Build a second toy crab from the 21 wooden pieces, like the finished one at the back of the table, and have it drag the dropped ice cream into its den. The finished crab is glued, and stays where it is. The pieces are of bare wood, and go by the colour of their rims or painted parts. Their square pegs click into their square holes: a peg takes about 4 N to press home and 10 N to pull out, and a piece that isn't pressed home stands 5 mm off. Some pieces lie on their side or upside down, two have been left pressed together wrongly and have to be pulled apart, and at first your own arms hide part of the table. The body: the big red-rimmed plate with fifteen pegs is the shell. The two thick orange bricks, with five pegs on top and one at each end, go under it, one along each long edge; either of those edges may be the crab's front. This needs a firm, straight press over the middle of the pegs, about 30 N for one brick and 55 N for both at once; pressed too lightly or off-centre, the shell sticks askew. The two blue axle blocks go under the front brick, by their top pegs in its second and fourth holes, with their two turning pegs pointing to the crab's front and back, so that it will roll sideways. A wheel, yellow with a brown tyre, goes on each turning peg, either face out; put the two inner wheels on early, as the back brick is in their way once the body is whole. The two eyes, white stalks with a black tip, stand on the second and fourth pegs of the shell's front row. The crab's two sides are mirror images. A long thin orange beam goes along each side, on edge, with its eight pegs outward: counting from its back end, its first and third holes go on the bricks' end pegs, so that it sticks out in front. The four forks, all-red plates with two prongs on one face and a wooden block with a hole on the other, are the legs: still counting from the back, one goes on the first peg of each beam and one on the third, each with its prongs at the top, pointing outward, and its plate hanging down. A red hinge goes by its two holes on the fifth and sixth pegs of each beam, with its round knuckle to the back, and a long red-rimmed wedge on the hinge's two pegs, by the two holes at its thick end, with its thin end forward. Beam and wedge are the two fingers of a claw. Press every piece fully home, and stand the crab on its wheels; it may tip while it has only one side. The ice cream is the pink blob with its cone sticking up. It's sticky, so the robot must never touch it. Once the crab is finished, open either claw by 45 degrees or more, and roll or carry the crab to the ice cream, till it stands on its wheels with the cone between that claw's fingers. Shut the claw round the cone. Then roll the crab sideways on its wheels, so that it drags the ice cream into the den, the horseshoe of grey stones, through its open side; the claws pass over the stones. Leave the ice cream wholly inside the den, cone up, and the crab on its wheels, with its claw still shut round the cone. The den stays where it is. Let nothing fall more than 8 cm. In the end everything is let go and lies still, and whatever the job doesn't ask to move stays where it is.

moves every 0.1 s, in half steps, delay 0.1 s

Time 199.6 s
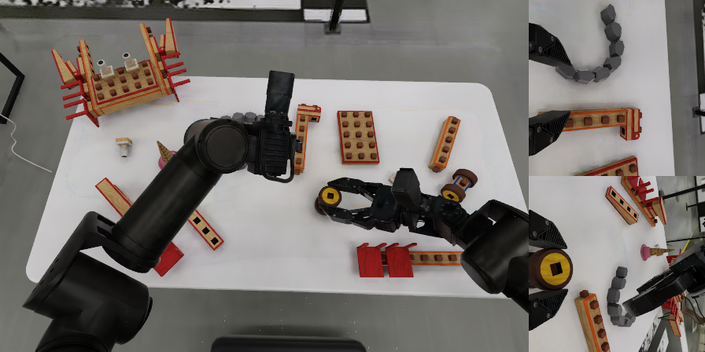C567 R534670312421549537542499591051e625611218 L508665344507586550599500487057e448607255

R504504500
R502504500
hold
R502504500
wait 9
R506484501505496491490
R512464501512494483490
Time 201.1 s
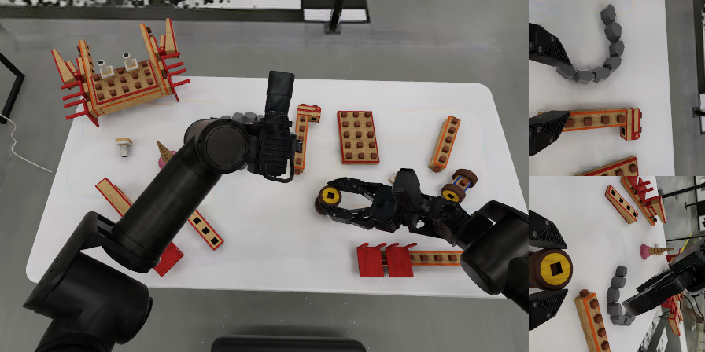C567 R535670312422550538543498590051e625610218 L508665344507586550599500487057e448607255

R516466504519490476490
R507474505524486473490
R507486505526484471490
R507486505526484473490
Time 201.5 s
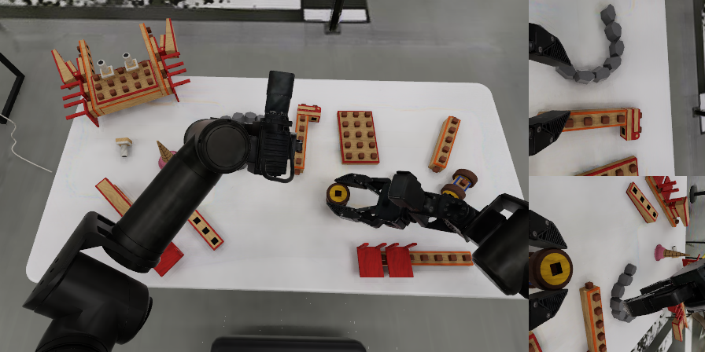C567 R539668312430559540535479591051e630606219 L508665344507586550599500487057e448607255

R510490503522484472490
R510492503522482470490
R507494505522482470490
R508496503520482470490
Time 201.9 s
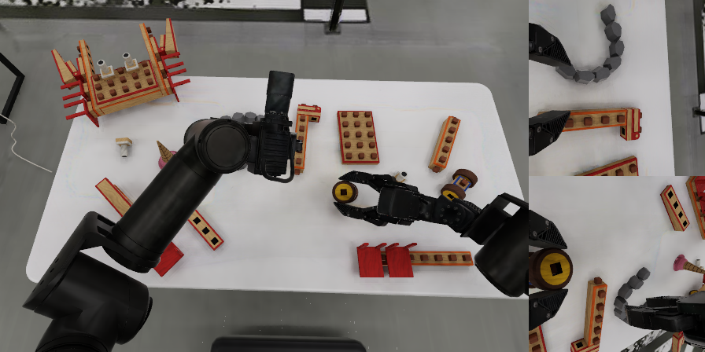C567 R543668314440567543518459589051e632602221 L508665344507586550599500487057e448607255

R508498503520480470490
R508498503520480470490
R508502503516480470490
R508502501516480470490
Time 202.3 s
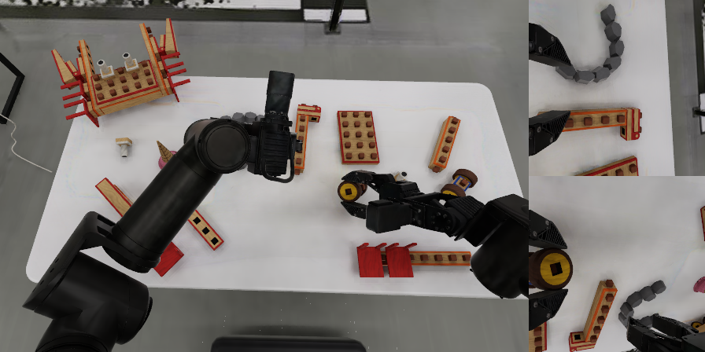C567 R547670315451574546496445584051e632599224 L508665344507586550599500487057e448607255

R508502503516480470490
R508506501512478469490
R508506503510478469490
R507506505510478469490
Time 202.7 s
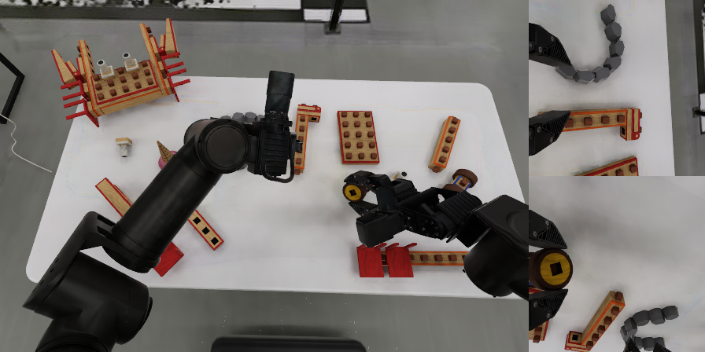C567 R551672315463580547471442576051e632597228 L508665344507586550599500487057e448607255

R508506503510476469490
R510508503510476469490
R509508505508478469490e490502515
R508510503508478469490e488502517
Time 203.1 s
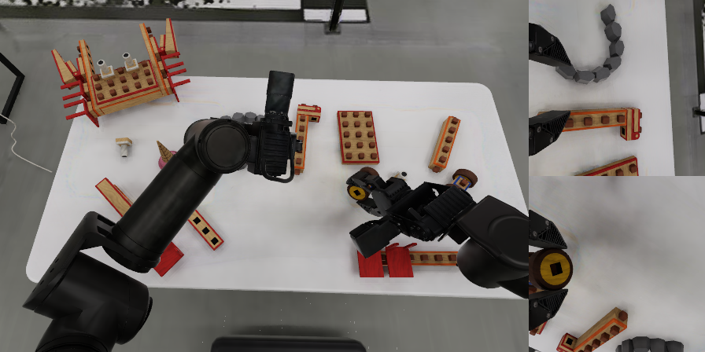C567 R555674316476584548447447566051e631596232 L508665344507586550599500487057e448607255

R507510505508476469490
R510510503508476469490
R504502502506486483490
R502504500504488484490
